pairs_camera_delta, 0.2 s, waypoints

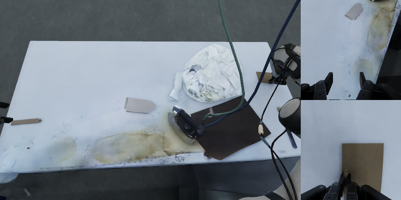R 691 -106 1081, -4 42 91, 4 -91 42, 9. L -451 41 595, 36 23 91, 47 79 -38, 55. Camera 877, 7 -46 -89

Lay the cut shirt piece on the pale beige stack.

R: position x=+1 y=-6 z=-41 rotation rx=-0.5 ry=-0.7 rz=+0.3 grip=-9 | L: position x=+0 y=+0 z=+0 rotation rx=+0.0 ry=-0.1 rz=+0.0 grip=-1
